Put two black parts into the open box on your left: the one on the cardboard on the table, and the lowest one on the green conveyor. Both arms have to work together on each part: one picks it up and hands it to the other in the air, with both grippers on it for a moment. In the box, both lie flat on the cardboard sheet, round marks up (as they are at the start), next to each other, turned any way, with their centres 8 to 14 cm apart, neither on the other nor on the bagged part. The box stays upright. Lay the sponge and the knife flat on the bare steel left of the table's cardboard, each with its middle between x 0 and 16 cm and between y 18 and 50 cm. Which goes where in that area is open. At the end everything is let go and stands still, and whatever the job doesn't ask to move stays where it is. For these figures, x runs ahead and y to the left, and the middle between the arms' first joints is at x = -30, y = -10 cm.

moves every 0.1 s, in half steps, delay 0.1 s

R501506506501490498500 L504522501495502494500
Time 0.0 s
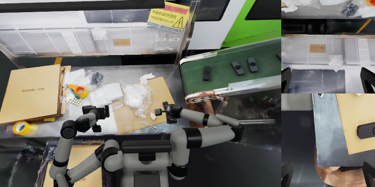C559 R547771361501600501499499600090e601683308 L437707354498564577400500497089e403721261

R508512510504480498500 L507544500489506488500
R511516512503476495500 L509560501487508484500
R515516513502478494500 L510564500487508484500e514538497
R517516514503478495500e493484503 L511566498487508484500e514538497
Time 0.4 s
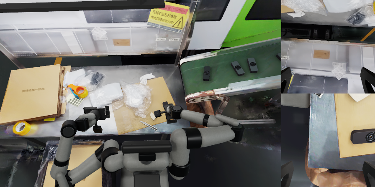C559 R546773364502600505482495598090e601682308 L439718354510570570401512502089e404724259

R514516512503478495500e492482502 L510554500490506486500
R512510521506478495500 L512554501489506485500
R507508525508474496500 L513564499485508483500
R510514517505476496500 L514562497487510484500
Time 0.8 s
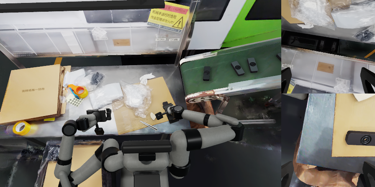C559 R548776366504600509464493593090e600680308 L441729355521574564403523504089e406729259

R513518514503478495500 L514562497487508484500
R511518515503478495500 L514562497487508484500
R510518514505476496500 L514562497487508484500
R509516516505476496500 L514560497487508484500
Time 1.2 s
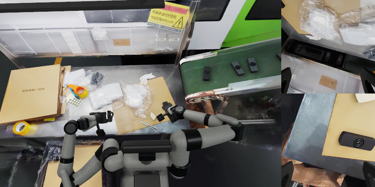C559 R549779369504599513447491585090e600680308 L443742354533577555407535507089e408733259

R511516515503476495500 L511558498487508484500
R511518515505476496500 L509556501487508484500e510528514
R510518514505476496500 L507552505488508482500e510528517
R510518514503478495500 L508550506490506483500
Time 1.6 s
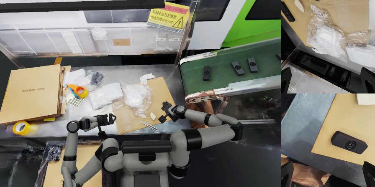C559 R550781372504598518432490573090e599681309 L446755353546577544412548508089e409738260

R510516514505478496500 L509550504490506483500
R510518514504476498500 L518552503488508482500
R513518514503476495500 L518550505488508482500
R510518517505476496500 L523548506490508483500
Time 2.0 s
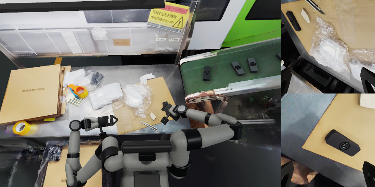C559 R551783374503598521422489561090e599681310 L449765353556575535418557507089e411741263

R507518515505476496500 L524546507490506483500e499508519
R510518514505478496500 L530544509489504485500e489496519
R507518515505476496500 L532544510487504486500
R508518513502476497500 L536542511481492496500
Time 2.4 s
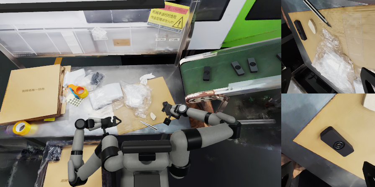C559 R552786377501596526410489543090e598683311 L456777354567570524427568504089e410742267

R508518513502476497500 L539536515475480507500e463460511
R510518514505476496500 L543536505473478515500e465460512
R509518516505478496500 L553538498471480514500
R509518516505478496500 L554532499470478511500
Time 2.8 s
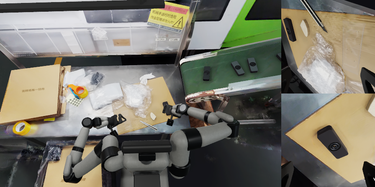C559 R553789379499596528404490528090e598684313 L463783357560577522425564483089e406738270

R507518515505476496500 L553524505472480512500
R507516515505476496500 L554510513475480512500
R509516516504476498500 L557508513475478512500e520528531
R509518516504476498500 L557502515476478513500e534542528
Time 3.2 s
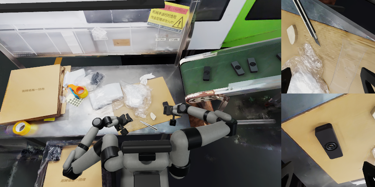C559 R554792381495595532401492507090e597686315 L475790357549587511425548454089e406739276

R507518517505478496500 L561498518478476511500
R506516516505478496500 L558494521479476510500
R506514516505476496500 L558496521479476510500
R509516516505476496500 L560498519476478510500
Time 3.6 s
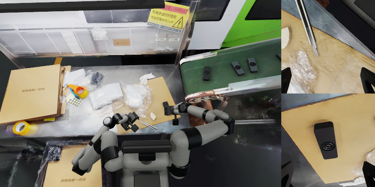C559 R555795384491594534401495488090e595687318 L487792358540591502432531434089e414747283

R509516516505476496500 L557500520476476510500e535514566
R504512508501486498500 L534496518488486506500e504490554
R504512508501490498500 L524494519490490508500
R506512509501486498500 L525502517486484510500
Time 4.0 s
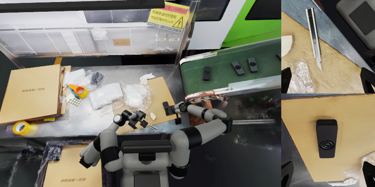C559 R556797386488593535403497475090e594689319 L495792361535593494439517422089e420750292

R506514509502486497500 L541502507484486506500e520498548
R504510505501494498500 L526496508493492503500e497480547
R501508506503494499500 L510496517497494505500
R505508506503494499500 L511500512494492505500
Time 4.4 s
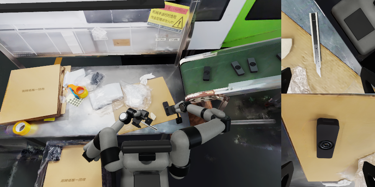C559 R556798388486593535406499467090e594690321 L500793362533594488445509417089e422749299

R507508507501494498500 L520502502491494503500e504484537
R505508506 L518498503493494503500e494474540
R504506505500496500500 L508494513499494504500
R504506505501496498500 L506498512498494503500
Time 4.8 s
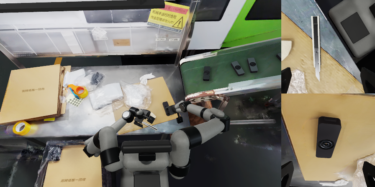C559 R556798389485592536407499463090e593690321 L504793362531594484449502414089e423746305

R507506505501496498500 L512502504e498480530
R503508502501496498500 L513500502496496502500e495472535
R506508502 L506496509
R504508501 L499498512
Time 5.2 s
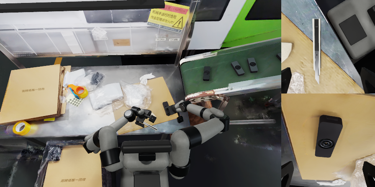C559 R557799389485592536408500460090e593691322 L506794362530593481451499413089e423743309

R504506501 L501498506e498490510
R504506501 L501498506e496490509
R504504501 L501498506
R503504499
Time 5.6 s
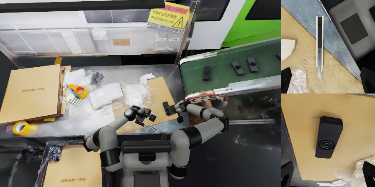C559 R557799389485592536408500461090e593691322 L506793363531594482451500413089e423742310

hold
hold
hold
hold
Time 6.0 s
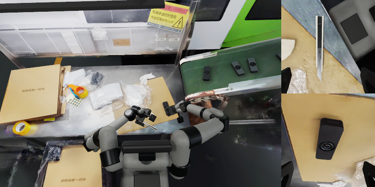C559 R557800389485592535408500461090e593691322 L506794363531594483451500413089e423742310

hold
hold
hold
R498512503500506500480 L501518503500500500460
R495526504500512500480 L500534507500502500460
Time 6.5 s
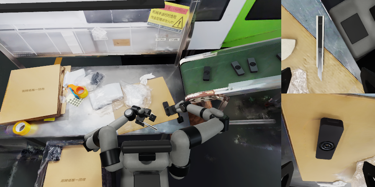C559 R557800389486592536408501461079e592692322 L506795364530594483452500412074e423742311

R493538503500516500491 L502548508498502499472e508498513
R491542506500520500500 L509548511499502497492e511498515
R493544510500520500500 L505552513
R492544509499516502500 L509546516
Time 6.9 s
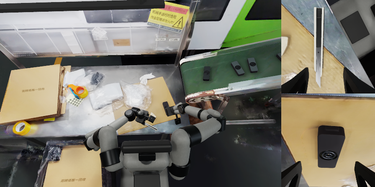C559 R556808390490592537404500473068e591698324 L505806365530594481452498413044e425743312

R493542510500508500500 L513548509501504498500
R495542511 L515550506
R494536513 L517550497
R494528513 L520544492
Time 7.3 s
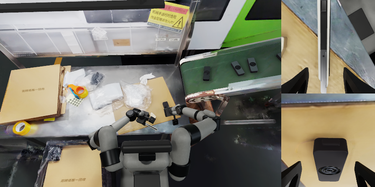C559 R555817393492592538403501477068e588705326 L507816367529594482451498413044e429745313

R493520510 L517532493
R494514508 L515522493
R495508504499500502460 L511510495501502498460
R498500503499500502460 L508504496501502498460
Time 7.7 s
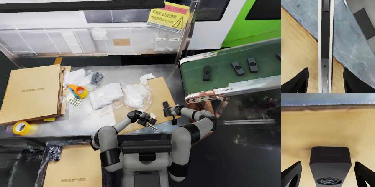C559 R554820394491592537403500477054e586708328 L508821366530594482451499413030e431747313

R499498502500502500460 L508502496500502500471
R501498503500502500460 L506500495500502500484
R502498501500500500460 L506502495498502499484
R500498500500500500460 L503502495498502499484
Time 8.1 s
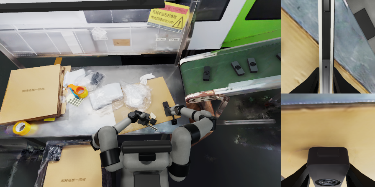C559 R554820394491592538403500477044e586708328 L509821366530594482451499413017e432747313

R499488497 L503490495
R502478494 L501480496
R501464488 L501462498
R512454486 L500452500
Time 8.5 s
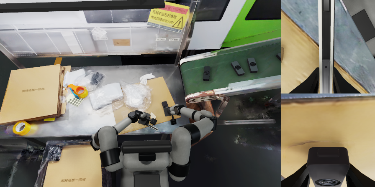C559 R552817393489592538403499476044e587705327 L510818366531593482450499413017e431747313

R513450485 L500446500
R510448485 L499442504
R510468490 L498464506
R511490495 L498486503
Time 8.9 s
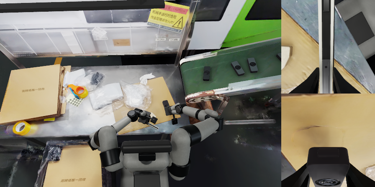C559 R553807392490592538403499476044e590699325 L510809366531593482450500413017e429745313

R508500496 L498496499
R505502493 L498496499
R505502493 L498496499
R505502493 L498496499
R503502495 L500496500
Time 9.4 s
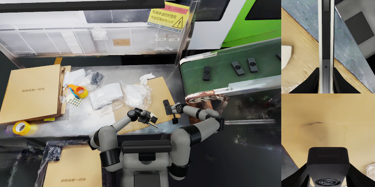C559 R554807392490592538403500477044e591698324 L509809366530593482450499413017e428745313

L501494503
L502496501
hold
hold
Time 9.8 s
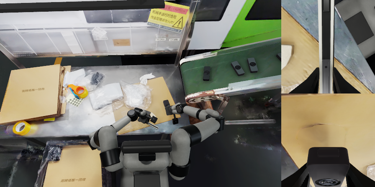C559 R554807391491592538403500477044e591698324 L510809366530593482450499413017e427744313

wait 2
R492494497 L479486502
R482488495500496500490 L456472504
R473482493500494500490 L439466507502498501490
R472476498503494499490 L434468511
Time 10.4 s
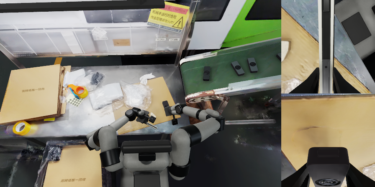C559 R551806389490592537403500475044e591697324 L503804366531593482451499413017e423741312

R466472496503494499490 L442474503
R465472491500492500490 L441478505499498502490e456458494
R461470493500492500490 L439480504e456456494
R463470494503492499490 L437480510
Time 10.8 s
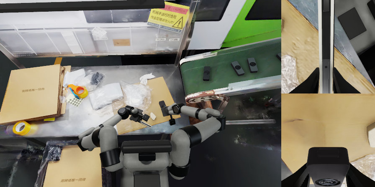C559 R544801387488592537405500470044e591694324 L492799365530593480452497412017e414735310

R466474493502492501490 L439486511
R469478493500492500490 L438492508504498501490
R472478495501490498490 L439496507
R467478494500488500490 L438500506
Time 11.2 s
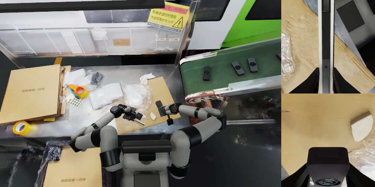C559 R538797385486592536407500465044e590691324 L479796368530594483452499412017e408728307

R467482494502488501490 L438510501501498498490
R463482497502488501490 L437516503
R459482493502486501490 L434520501497496501490
R459482496502486501490 L434522503
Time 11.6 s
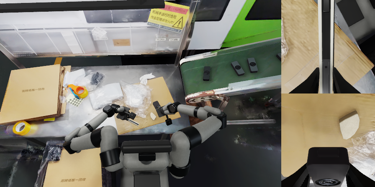C559 R532794383484593534409500458044e590690325 L468797368531594483453499412017e403723304

R463484494503486499490 L436522504
R461484493503486499490 L437522503500496500490
R461486493502486501490 L436522502
R460486494502486501490 L434520503
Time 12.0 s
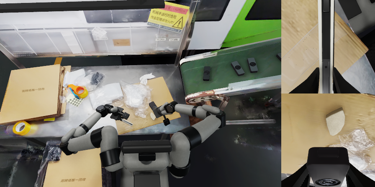C559 R526791381481592533413500451044e588689326 L456800369531594483454499411017e401720302

R460486494500486500490 L434520503500496500490e493502483
R457486492500486500490 L437520503e494506484
R456486494502486501490 L439524497
R457488492502486501490 L439526494498496499490
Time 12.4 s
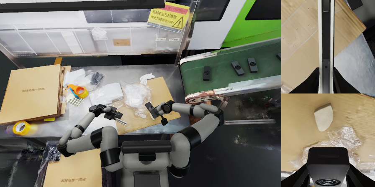C559 R519789379479593531417500444044e586688328 L444803370531594484455499411017e399719300

R460490492502486501490 L438522498
R460490492502486501490 L435518506
R458492490502486501490 L436518504
R456492489502486501490 L440518502500496500490
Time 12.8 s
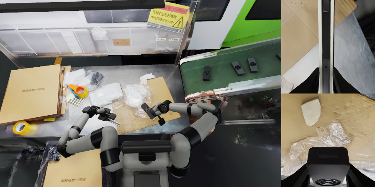C559 R513787377476592530422500437044e584688330 L431806371531594484456499410017e399719300

R456492489502486501490 L444522503
R460494492502486501490 L447526502e509528497
R460494492502486501490 L451536500e516540501
R458496490500486500490 L459548496
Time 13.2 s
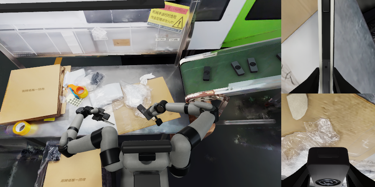C559 R506787374474592528427500431044e581689333 L419809373531594486457501409017e401723301

R458496490500486500490 L477556491
R457496492502486501490 L491556496
R460496494502486501490 L500540500
R461498493502486501490 L501524506
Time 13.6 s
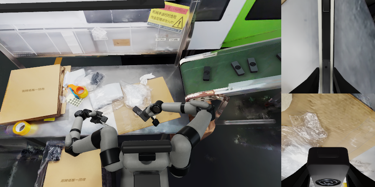C559 R498786371471592525434500425044e577690335 L416821370531593483457497410017e405729303

R460500494502488501490 L499508509504498498529
R461500493500488500490 L495502507503498499529
R461500493500486500490 L498500503503498499524
R461498493502486501490 L499502502501500498505
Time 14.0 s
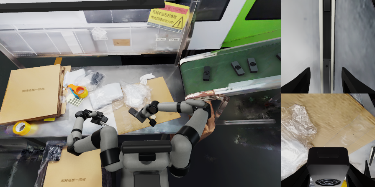C559 R492786369470593523440500420044e573692338 L416821371532593484458499409044e406730303

R461498493501488503490 L499478502499498497500
R460500492499488502490 L497452501499498494500
R466500493500488500490 L500432500498498496500
R466498493502488501490 L499432494495498497500
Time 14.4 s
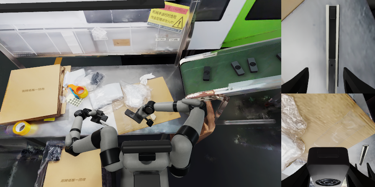C559 R485786367468592521447500415044e569693340 L417813373536592485459501409044e403727302

R471498497501490503490 L507436493496498495500e476466479
R473500496499492502490 L517444490495498497540e479468481
R473500496500492500490 L528446491493498495540
R472498495500492500490 L534446489493498495532
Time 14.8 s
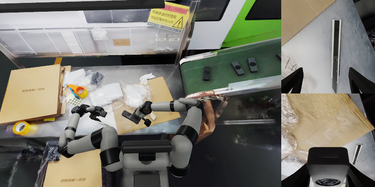C559 R481786366467592519451500413044e566693342 L422799373540590484461502408078e399719299

R480498498502494501490 L521468490497500498512
R481500499501494503490 L525468495498500496500
R476498500501492503490 L538458497496496495500
R471498497499492502490 L551448496497498493500
